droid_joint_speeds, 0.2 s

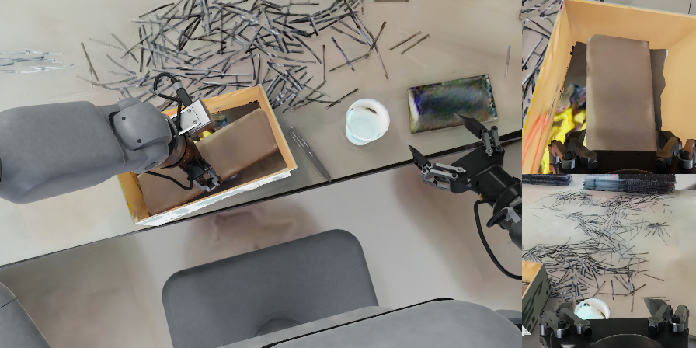R joints -123 67 69 137 30 -27 -26, 303 -308 236, 79 25 -57, 29 -96 -2, 88. L joints 141 70 -64 -99 -91 20 6, 382 44 54, -1 -28 -96, -97 -24 9, 86. Camera 152 7 1199, 16 -4 -99, -25 -97 0

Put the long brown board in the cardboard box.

[0.00, 0.00, 0.00, 0.00, 0.00, 0.00, 0.00, 0.00, 0.06, 0.03, 0.01, 0.10, 0.01, -0.01, 0.11, 0.48]
